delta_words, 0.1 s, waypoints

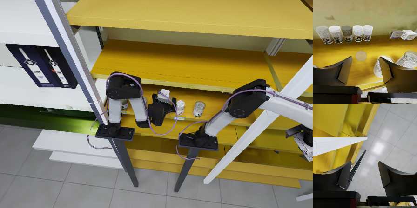R 595 665 300, 44 85 29, 30 16 -94, 78. L 67 725 610, 33 -1 94, 94 -8 -33, 77. Camera 841, 0 79 62, 100 0 0

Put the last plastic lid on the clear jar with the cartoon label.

R left 1 ccw 1 close 1 L left 30 down 17 away 9 cw 2 tipright 1 open 1
